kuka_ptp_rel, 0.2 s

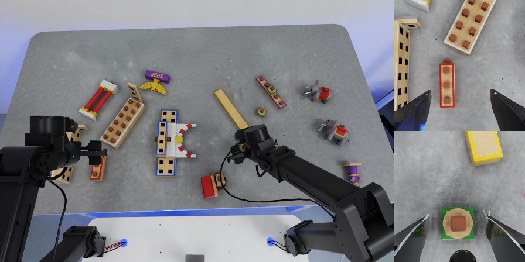R joints 26 84 39 -12 5 6, 307 -177 22, 48 15 -86, 30 -95 0, 54. L joints 1 61 65 -68 0 0, 240 298 197, 42 -1 -91, -2 -100 0, 61. Camera 5 -8 847, 41 0 -91, -1 -100 0

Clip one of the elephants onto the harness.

R: PTP_REL {A1 -0.08, A2 0.48, A3 -0.14, A4 0.68, A5 -0.04, A6 -0.07}
R: GRIP(53.2)
L: GRIP(61.4)
